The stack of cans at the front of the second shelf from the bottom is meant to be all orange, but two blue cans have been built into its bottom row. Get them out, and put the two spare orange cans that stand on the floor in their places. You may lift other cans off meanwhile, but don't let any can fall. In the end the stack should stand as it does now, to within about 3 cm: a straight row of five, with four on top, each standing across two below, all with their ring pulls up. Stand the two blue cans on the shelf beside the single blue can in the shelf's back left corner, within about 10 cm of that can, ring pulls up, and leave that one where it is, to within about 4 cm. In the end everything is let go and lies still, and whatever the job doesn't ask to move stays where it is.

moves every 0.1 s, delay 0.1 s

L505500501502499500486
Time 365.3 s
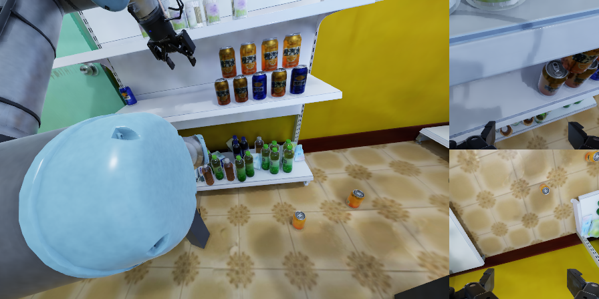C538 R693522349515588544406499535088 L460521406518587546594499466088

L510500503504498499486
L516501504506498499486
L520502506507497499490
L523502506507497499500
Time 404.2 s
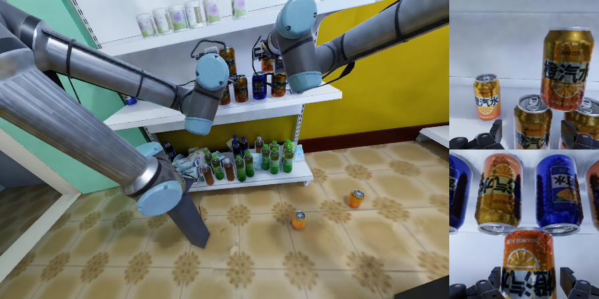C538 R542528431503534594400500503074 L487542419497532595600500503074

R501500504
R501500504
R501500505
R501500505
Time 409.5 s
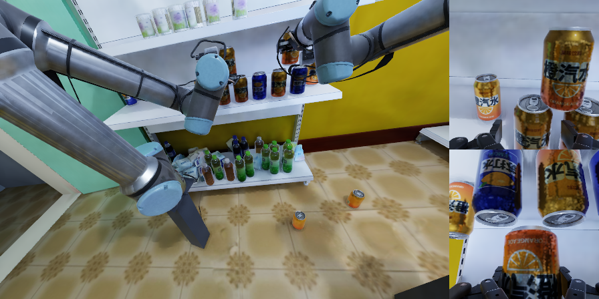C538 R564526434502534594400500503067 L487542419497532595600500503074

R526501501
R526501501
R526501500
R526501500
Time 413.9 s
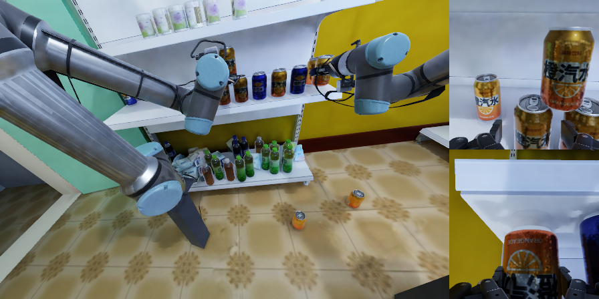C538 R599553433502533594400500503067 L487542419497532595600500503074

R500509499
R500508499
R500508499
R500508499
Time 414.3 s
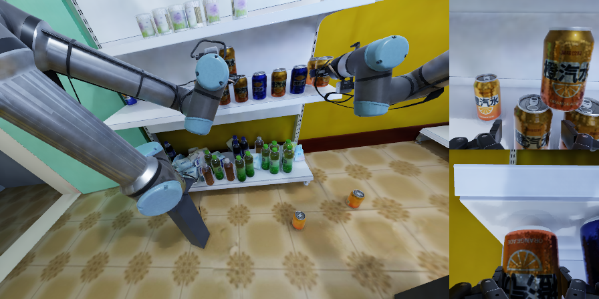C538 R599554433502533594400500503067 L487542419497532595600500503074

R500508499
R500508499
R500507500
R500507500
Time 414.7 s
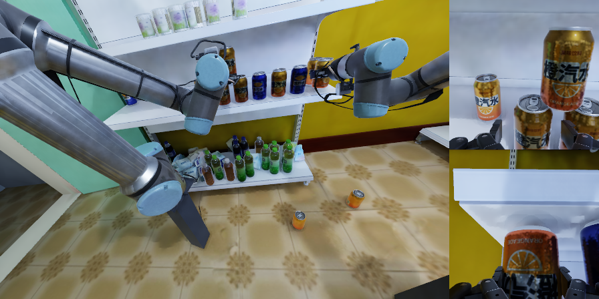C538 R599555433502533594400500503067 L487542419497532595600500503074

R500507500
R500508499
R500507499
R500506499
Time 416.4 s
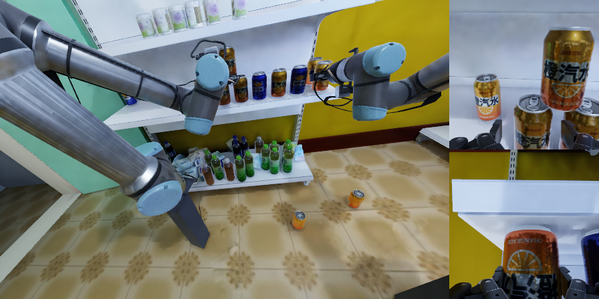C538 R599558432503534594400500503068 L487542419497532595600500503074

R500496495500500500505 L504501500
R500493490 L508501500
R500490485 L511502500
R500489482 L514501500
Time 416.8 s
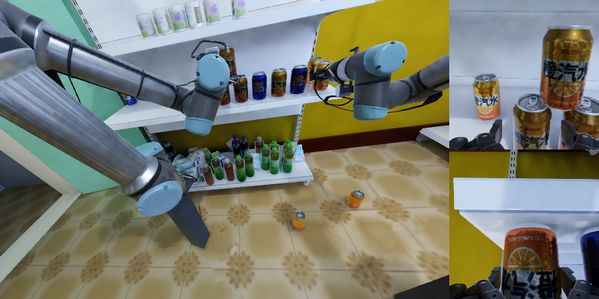C538 R599557432502534594400500503074 L488543419497533595600500503074

R499488480 L515501500
R499488480 L516501500500501500500
R499487479 L516501500
R500487479 L516502500
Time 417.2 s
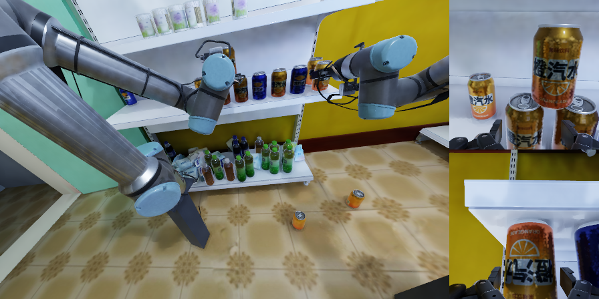C538 R599554427502534594400500503074 L491543419497533595600500503074

R500487479499500500500 L516502500
R500487479498500500500 L516502501
R500488480494500500500 L516501501
R500488482490500500500 L516501501
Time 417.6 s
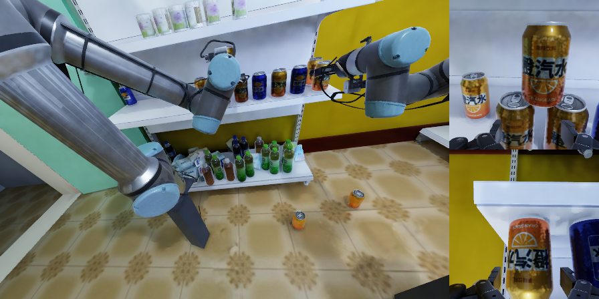C538 R599550422502534594400500503074 L495544420498533594600500502074

R500489485484500500500 L516501500500501499500
R500490489478500500500 L516501500
R499491491474500501500 L516501500
R500492492472501501500 L517501500
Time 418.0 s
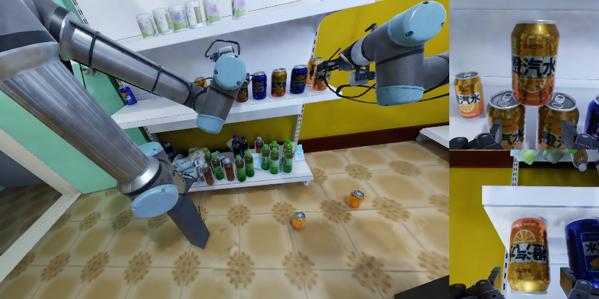C538 R599548419503545589400500503074 L499544420498533594600500502074

R503498490474502501500 L517501501
R505503487477503501500 L517502501
R506509485483504501514 L516502501
R507513484488504501514 L516502500500501500500
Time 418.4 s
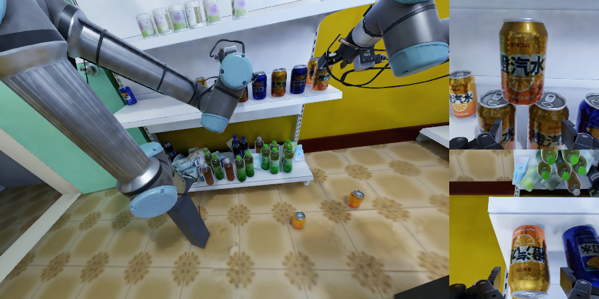C538 R599547417503563577400500504074 L503545420499533594600500501074

R507516484492504501514 L516502500
R508517484495504500514 L516501500
R508519484497505500500 L516501500
R508520485498505500500 L517501501
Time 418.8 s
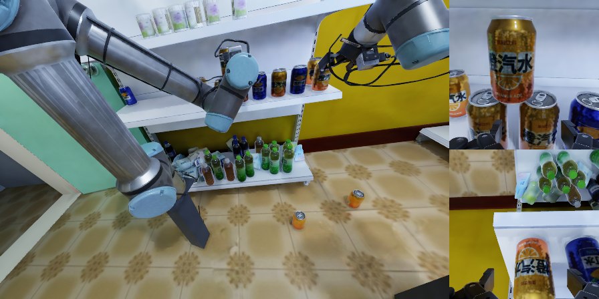C538 R600550413505569572400500507088 L506545420499533594600500501074

R508520485499505500500 L517501501
R507520485499504500500 L517501501
R507520485499504500500 L517502500500501500500
R507519485499504500500 L516502500
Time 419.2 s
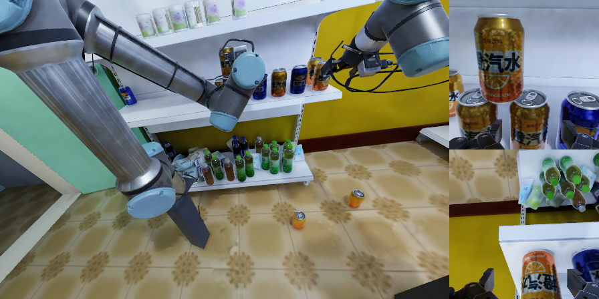C538 R602555409508570571401500511088 L510546420500533594600500500074

R507520486500504500500 L516502500
R507520487500504500500 L516501500
R507521487500504500500 L516501501
R507521488500504500500 L516501501
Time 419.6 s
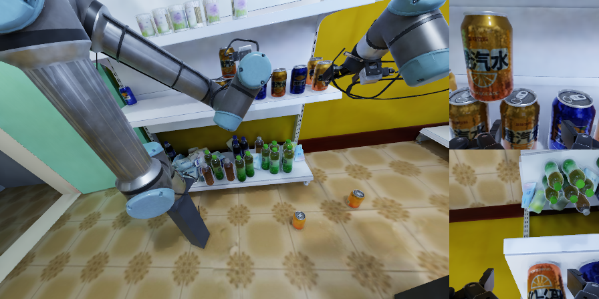C538 R604559406510571570401500514088 L514546420500533594600500500074

R507522488500504500500 L516501501
R507523488500504500500 L516502500500501500500
R507523488500504500500 L517502500
R507523489500504500500 L516502500
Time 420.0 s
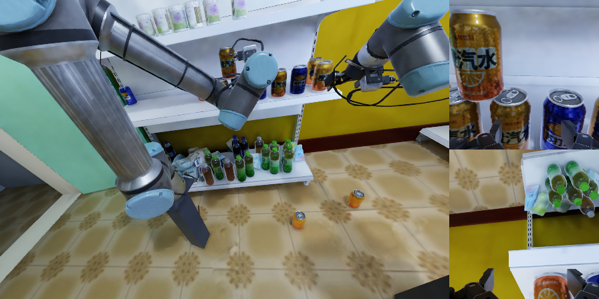C538 R606564403513571570402500517088 L518547420501533594600500499074

R507523490500504500500 L516501500
R507523491500504500500 L516501500
R507522492500504500500 L515501500
R506521493500503500500 L514501500
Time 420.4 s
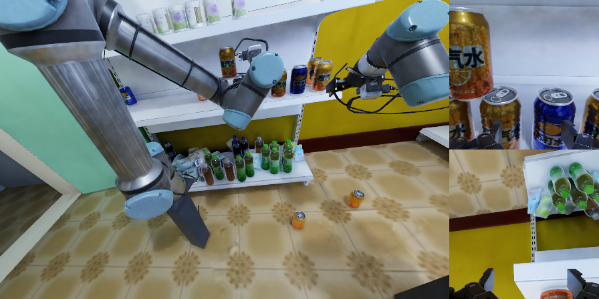C538 R607569401515570569402500521088 L522547420501533594600500499074

R506520494 L513501501500501500500
R505518494500502500500 L512501501
R505517495 L511501501
R505515496499502500500 L510501500
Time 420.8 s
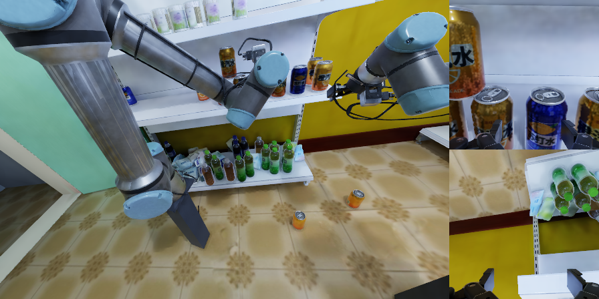C538 R608574399516570569403500523088 L525547421501533594600500498074

R505514496 L509501500
R505512497499502500500 L509500500
R504511497 L508500500
R504510497 L507500500
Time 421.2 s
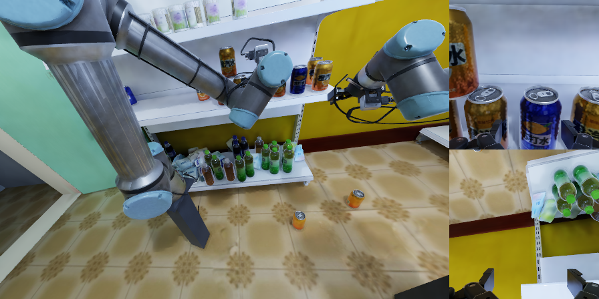C538 R609577398517571569403500524088 L527548421502533594600500498074

R504510497500502500500 L506500500
R503509498 L505500500
R503508498 L505500500
R502507498 L504500500
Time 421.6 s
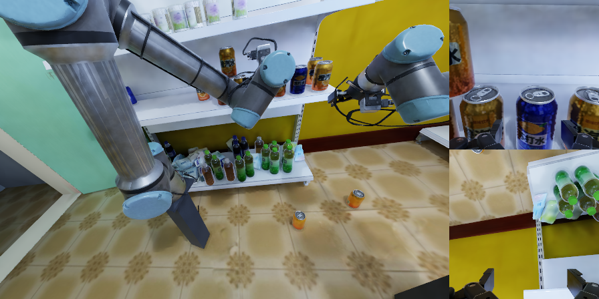C538 R610579398518571568403500525088 L528548421502533594600500498074

R502506498 L504500500
R502506499 L503500500
R502506499 L503500500
R502506499 L503500500
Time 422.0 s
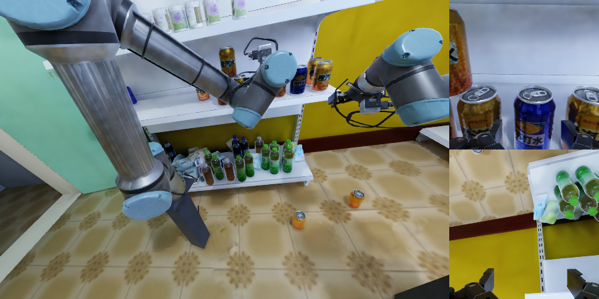C538 R610580397518571568403500525088 L529548421502533594600500498074

R502506499 L503500500
R502506499 L503500500
R502506499500501500500 L503500500
R502506499 L503500500
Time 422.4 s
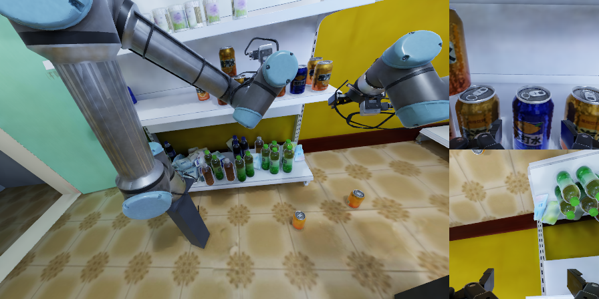C538 R611581397518571568403500526088 L530548421502533594600500498074

R502506499 L503500500
R502505499 L503500500
R502505499 L503500500
R502505499 L503500499
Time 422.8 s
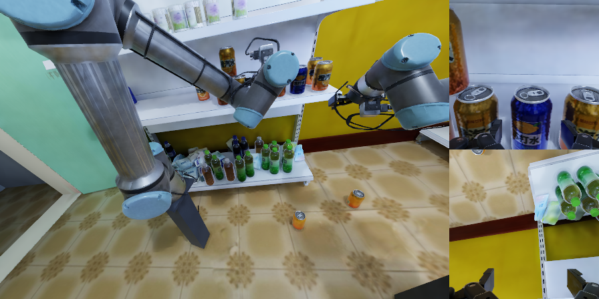C538 R611582397519570568403500526088 L530548421502533594600500498074

R501504499 L503500499
R501504499 L502499499
R501503500
R501502500
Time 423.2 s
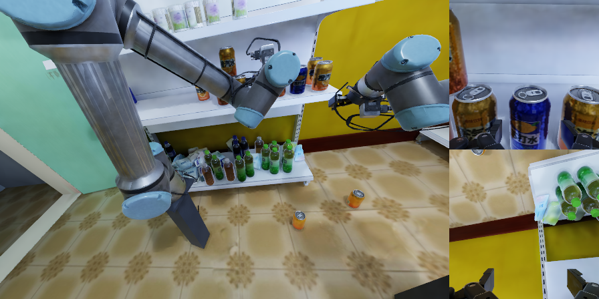C538 R611582397519570568404500526088 L531548421502533594600500498074

R501502500
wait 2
R501503501
R503508506500501500500
R505517513500502500500
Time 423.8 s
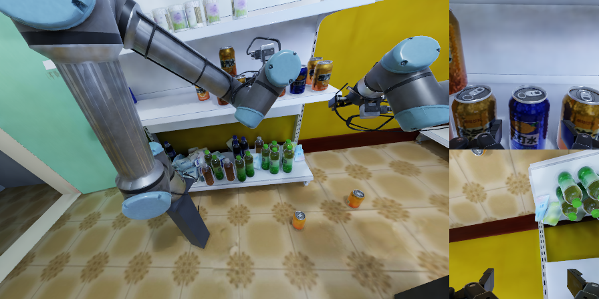C538 R612583397519571568404500527088 L531548420502533594600500498074

R509528521500503500500
R514541530500505500500
R519555536500506500500
R524570540500507500500
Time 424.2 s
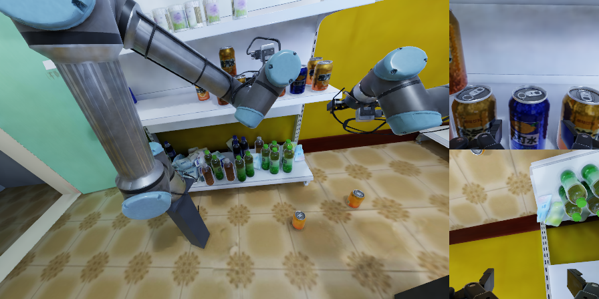C538 R614590401521571568404500529088 L531548420502533594600500498074

R530584541500507500500
R535598538500508500500
R540611533500508500500
R544622524501509500500
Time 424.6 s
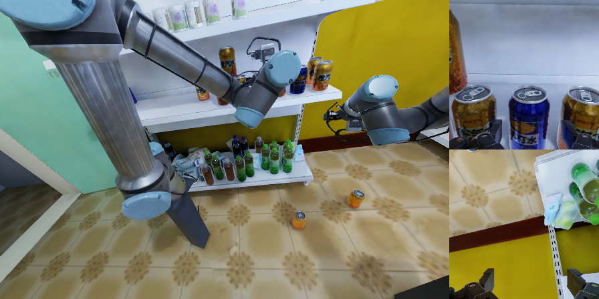C538 R620609411525571566406501534088 L531548420502533594600500498074

R535596515501507500500
R537602506501507500500
R539608495500508500500
R543621484500509500500
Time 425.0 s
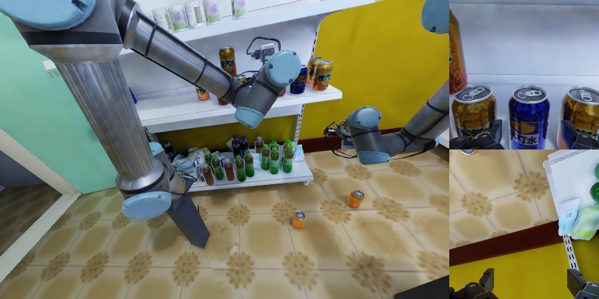C538 R630635415529571565409500541088 L531548420502533594600500498074

R534597483500507500500
R535602472500508500500
R535604461500508500500
R536611448500508500500
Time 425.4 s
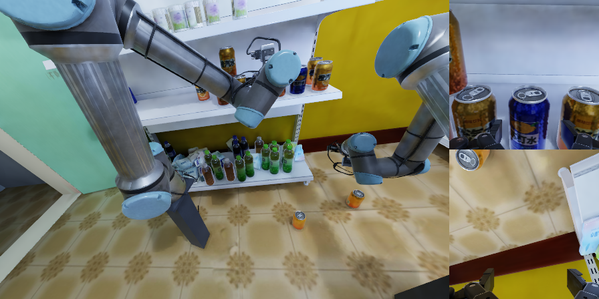C538 R639661411533571562411500547088 L531548420502533594600500498074

R528587456500507500500
R526586447500507500500
R524582440500507500500
R522582432500507500500
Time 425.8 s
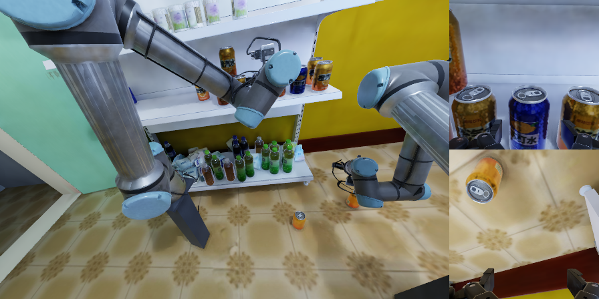C538 R646684400537571560415501552088 L531548420502533594600500498074

R520578427501507500500
R516570427501506500500
R513558433501505500500
R509545444500504500500
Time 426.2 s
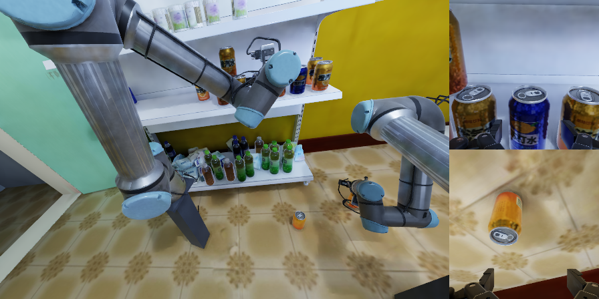C538 R651703383540571558418500557088 L531548420502533594600500498074

R506532458500503500500
R503520473
R501511485
R500505493
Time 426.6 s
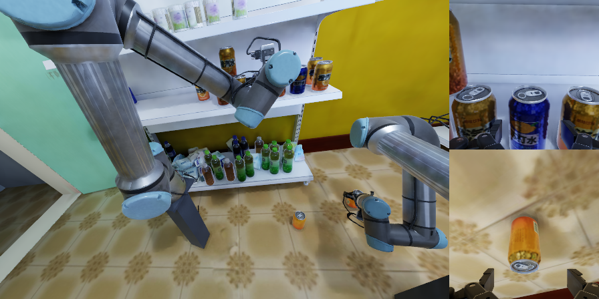C538 R653712372542571557419500559088 L531548420502533594600500498074

R500502497
hold
hold
hold
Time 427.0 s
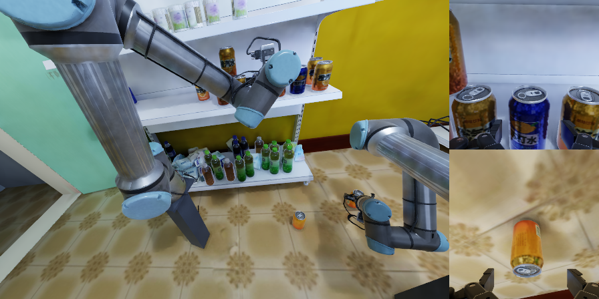C538 R653713370542571557420500559088 L531548420502533594600500498074

hold
R503504505 L500501504
R506508508 L500502507
R508512511 L500503511
R509515513 L501505513
R510516514 L501505514
R510516515 L501505514
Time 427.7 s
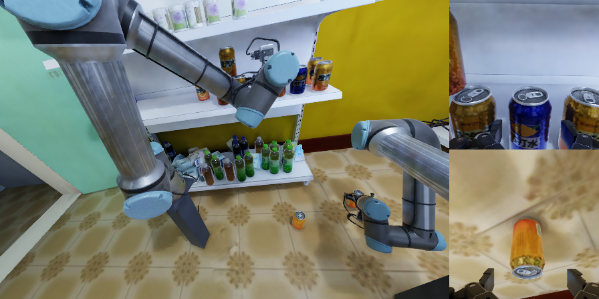C538 R655715373542570557420500560088 L531549423502533594600500498074

R511516515 L501505514
R510515514 L501504513
R510516514 L501504513
R510515514 L501504513
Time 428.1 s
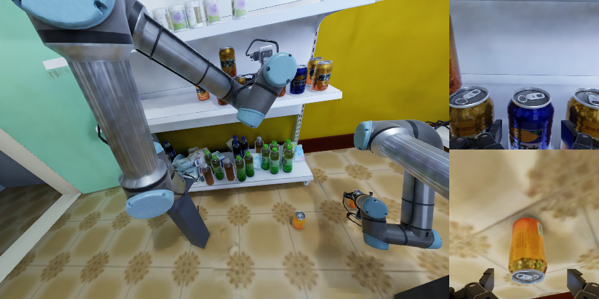C538 R658719376542570557420500560088 L531550426502533594600500498074

R509515513 L501504513
R509514512 L501504512
R508513511 L502504512
R507512510 L502503510
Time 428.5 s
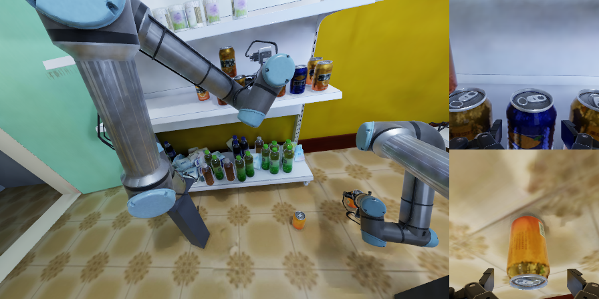C538 R660722379542570557420500560088 L531551429502533594600500498074

R507511509 L502503510
R506510509 L501502509
R505509508 L501502508
R505508507 L501502507
